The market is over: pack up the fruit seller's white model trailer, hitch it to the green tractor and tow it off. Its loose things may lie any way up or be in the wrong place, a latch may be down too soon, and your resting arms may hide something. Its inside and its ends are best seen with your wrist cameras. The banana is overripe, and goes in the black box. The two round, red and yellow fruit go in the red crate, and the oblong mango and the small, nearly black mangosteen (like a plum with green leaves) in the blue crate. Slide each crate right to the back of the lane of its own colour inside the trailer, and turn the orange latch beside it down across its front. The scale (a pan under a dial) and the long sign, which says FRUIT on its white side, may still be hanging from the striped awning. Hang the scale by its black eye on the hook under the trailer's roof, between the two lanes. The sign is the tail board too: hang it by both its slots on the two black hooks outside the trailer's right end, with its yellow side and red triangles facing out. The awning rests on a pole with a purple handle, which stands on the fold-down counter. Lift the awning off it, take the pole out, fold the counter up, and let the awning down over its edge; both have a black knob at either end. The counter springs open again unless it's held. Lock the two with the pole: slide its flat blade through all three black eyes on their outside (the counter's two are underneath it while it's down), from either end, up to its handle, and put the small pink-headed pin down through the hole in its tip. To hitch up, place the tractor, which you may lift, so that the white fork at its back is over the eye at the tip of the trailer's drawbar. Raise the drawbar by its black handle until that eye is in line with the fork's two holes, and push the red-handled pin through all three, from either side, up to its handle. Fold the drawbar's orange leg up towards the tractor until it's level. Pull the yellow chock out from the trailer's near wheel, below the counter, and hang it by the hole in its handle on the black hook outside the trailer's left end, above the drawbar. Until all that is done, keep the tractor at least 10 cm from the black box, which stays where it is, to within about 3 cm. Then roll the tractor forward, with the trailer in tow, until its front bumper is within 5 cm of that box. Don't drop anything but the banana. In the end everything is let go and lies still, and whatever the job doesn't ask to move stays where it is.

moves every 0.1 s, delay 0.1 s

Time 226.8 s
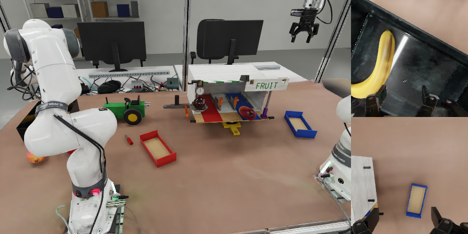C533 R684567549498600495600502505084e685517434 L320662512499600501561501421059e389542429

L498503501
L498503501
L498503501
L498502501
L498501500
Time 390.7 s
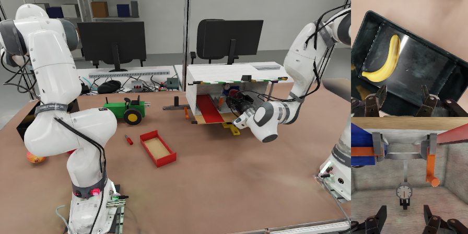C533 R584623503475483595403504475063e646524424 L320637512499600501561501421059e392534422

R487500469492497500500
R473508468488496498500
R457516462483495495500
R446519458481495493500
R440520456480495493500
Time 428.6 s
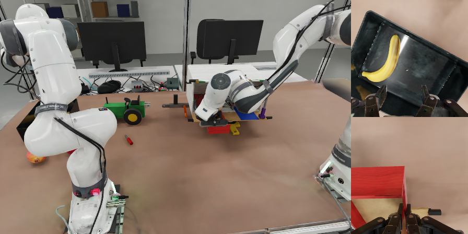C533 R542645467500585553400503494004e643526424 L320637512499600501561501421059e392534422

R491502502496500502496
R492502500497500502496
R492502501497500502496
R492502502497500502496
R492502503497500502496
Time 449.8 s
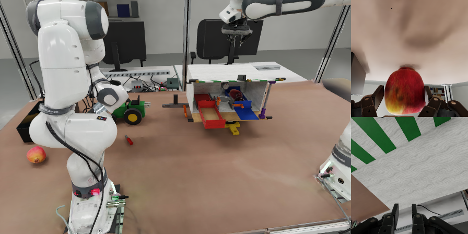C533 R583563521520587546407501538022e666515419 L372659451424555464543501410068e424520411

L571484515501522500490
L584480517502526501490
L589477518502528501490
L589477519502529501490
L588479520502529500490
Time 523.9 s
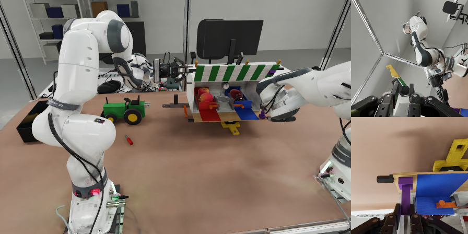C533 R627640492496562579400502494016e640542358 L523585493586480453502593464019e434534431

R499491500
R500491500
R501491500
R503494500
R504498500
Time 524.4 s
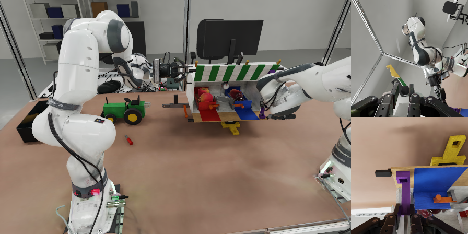C533 R626636492495562579400501493016e643540359 L523585493586480453502593464019e434534431

R505500500
R505500501
R505500501
R505500501
R505500501
R505500501
R505500501
R504500501
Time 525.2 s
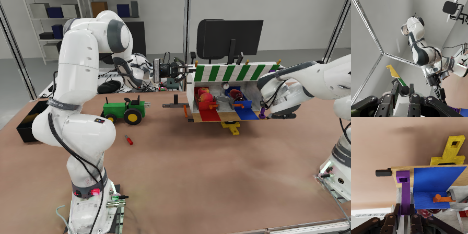C533 R626636492495562578400501493016e643539359 L523585493586480453502593464019e434534431

R504500501
R503500501
R503501501
R502501501
R502501501
R502501501
R502501501
R502501501
R502500501
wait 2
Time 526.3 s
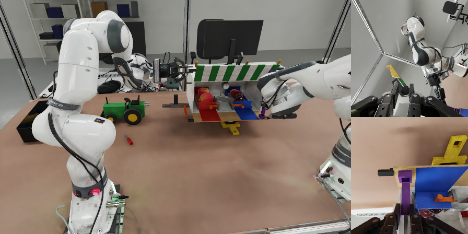C533 R627636492496562578400501494016e644539359 L523585492586480452502593464019e434534431

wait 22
R499500491
R500500482
R500500472
R499501463
R493503455
R488504450498500502490
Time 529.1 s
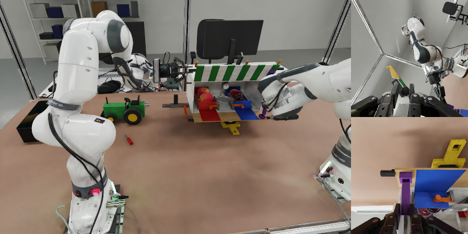C533 R626635486496560580400504492016e648538356 L523585492586480452502593464019e434534431

R481504456496495500490
R476504463495490498490
R465501468494482495490
R457496472494474491490
R450493471494468489490
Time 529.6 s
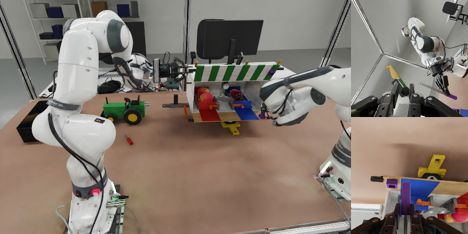C533 R615633475486561578404510475016e658534354 L523585492586480452502593464019e434534430

R445494468494464487490
R445496465495462487490
R445497464496461486490
R448498464498460487490
R450497465500460487490
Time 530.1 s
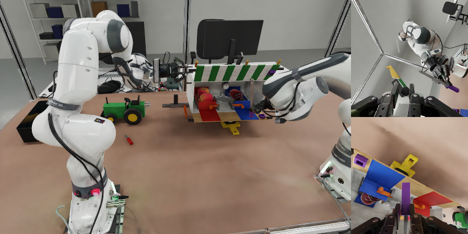C533 R594627466463566565430526434016e670526360 L523585492586480452502593464019e434534430

R453498465502460487490
R456498466505460488490
R459499466506461488490
R462498467509461489490e511505490
R465497469511461491490
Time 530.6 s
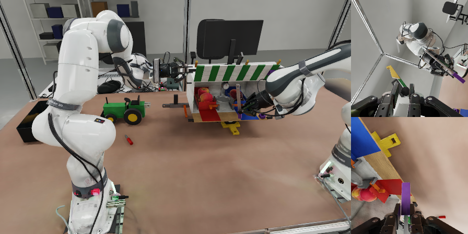C533 R577625455445570546477540411016e675523364 L523585492586480452502593464019e434534430

R465494471513461492490
R465490476516461494490
R466489479518462495490
R468492481519463496490
R470496481519464496490
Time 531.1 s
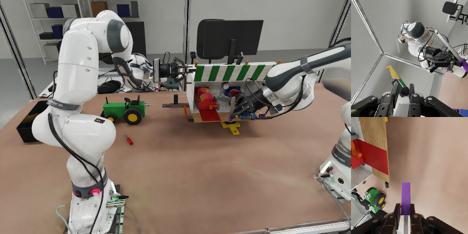C533 R564625446435571526528554421016e674526359 L523585492586480452502593464019e434534430

R471500481520465497490
R472503482520465498490
R472506482521466499490
R473508483522466500490
R473511484523466500490
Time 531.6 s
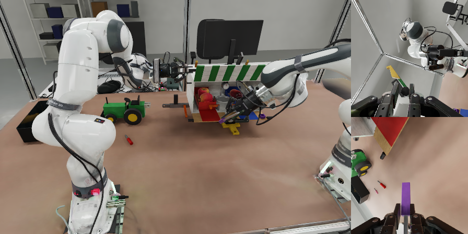C533 R556628440431572510562566459016e668530355 L523585492586480452502593464019e434534430

R474513485523466501490
R475516487524467501490
R477518488524467501490
R478521489525468501490
R479523490526468502490
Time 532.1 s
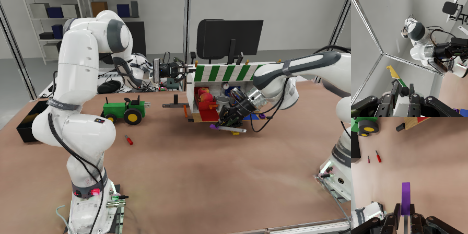C533 R549636434431572499572569511016e658536353 L523585492586480452502593464019e434534430

R480525491526468502490
R481527493526468502490e471541478
R482528495527468502490e472544478
R482528495527468503490
R483529496527468503490
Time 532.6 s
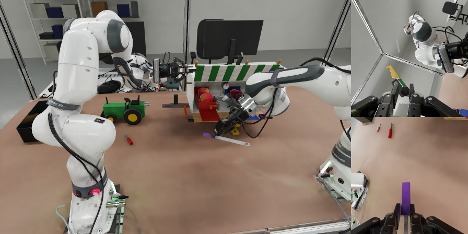C533 R545646431434574492555556562016e649545349 L523585492586480452502593464019e434534430

R484529497527468503490
R485530498527468503490
R485530499527468503490
R486530501527468503490
R486529501527468503490
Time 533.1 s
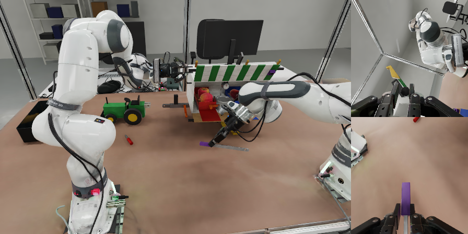C533 R543658430437577489520530593016e641557345 L523585492586480453502593464019e434534430

R487527502525471504490
R487524502523473504490
R489516501515482503490
R490508500509490503490
R490502499504495503490
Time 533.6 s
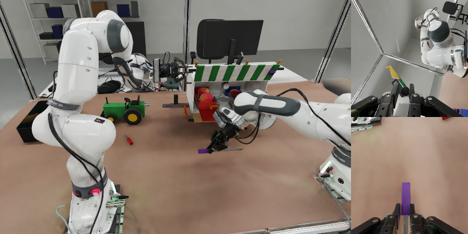C533 R542666431441580490490505599016e637568342 L523585492586480453502593464019e434534430

R490499498501498504490
R490498497500499504490
R491498497499499504490
R491498497500499504490
R491498497499499504490
R491498497499499504490
R491498497499499504490
R491498497499499504490
R491498497499500504490
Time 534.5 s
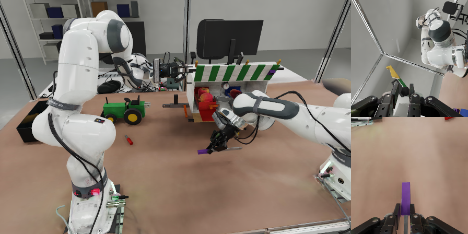C533 R542666432441580490489504599016e637571342 L523585492586480453502593464019e434534430

R491498497500500504490
R493499498
R494499498
R495500498
R495499498
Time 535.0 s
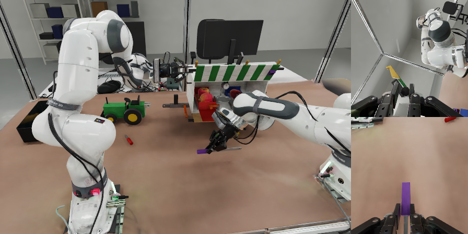C533 R541666432440579490489504599016e637571341 L523585492586480453502593464019e434534430

R495499498
R495499498
R495499498
R495499498
R496500498
R498501498
R500501498
R500500498
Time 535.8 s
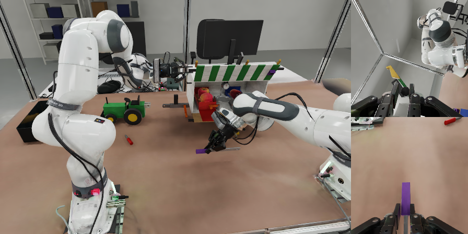C533 R539666432439578490488503599016e637573341 L523585492586480453502593464019e434534430

R500499497
R500499497
R500499497
R501499497
R501499497
R501499497
R501499498
R501499498
R502499499
R502508499501497500490
R502517500504494500490
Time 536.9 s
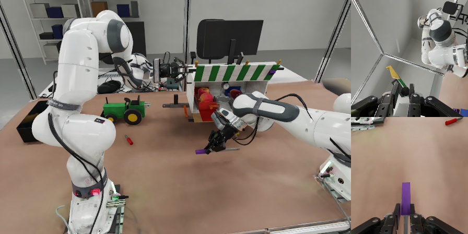C533 R539666431439578490487503599016e637574341 L523585492586480453502593464019e434534430

R502526501504494500490
R501532503503496500490
R500533504
R498531505
R497520504
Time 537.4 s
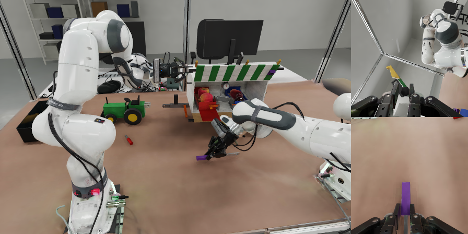C533 R540677430439579490483500598016e635579340 L523585492586480453502593464019e434534430

R496510503
R495502502
R496499500
R496499500
R497499500
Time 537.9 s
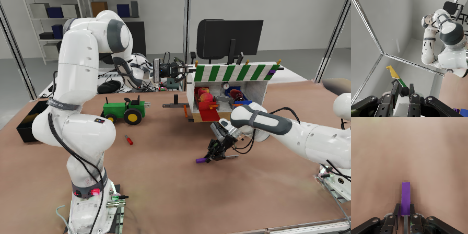C533 R540680431439579490482499598016e634582341 L523585492586480453502593464019e434534430

R497499500500500500518
R497499501500500500518
R497499501500500500518
R497499501500500500510
R498499501
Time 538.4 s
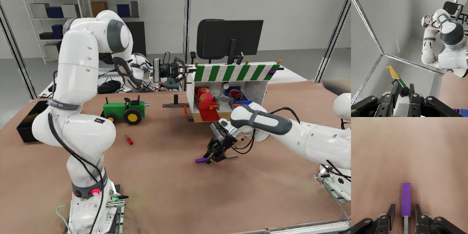C533 R540680431439579490482499598034e634582341 L523585492586480453502593464019e434534430

R498499501
R498499501
R498499502
R498499502
R499499502
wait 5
R507489502
R515479503
R525471505498501500500
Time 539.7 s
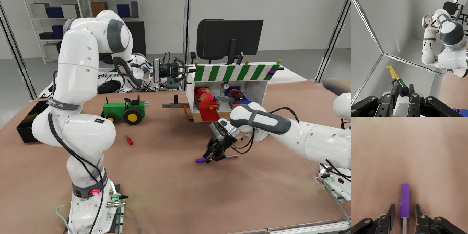C533 R539678432439578491483498598034e634581341 L523585492586480453502593464019e434534430

R535466504496502499500
R543470502489505500500
R548476501483508501500
R557480506474514502500
R563481511467519503500
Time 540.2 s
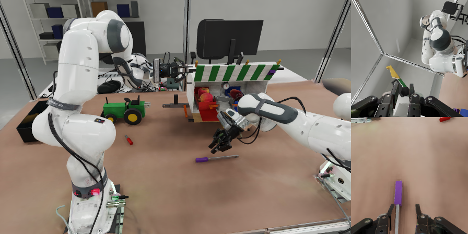C533 R550669439436576490489504599034e634576343 L523585492586480453502593464019e434534430

R567479515462522504500
R567477518460524506500
R565476517459525507506
R562476514458525508506e483423577
R558477512458525509507e487427582
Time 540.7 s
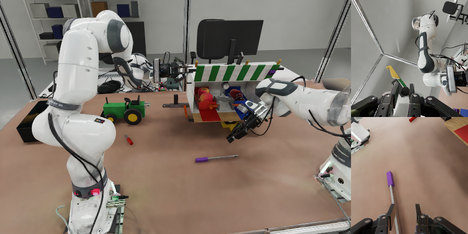C533 R575662451428567482517541590040e627561358 L523585492586480453502593464019e434534430

R554476511458526510500
R552475511458526510500
R552475511459526510500
R552475512460525511500e508453592
R551476513460525511500e514457593
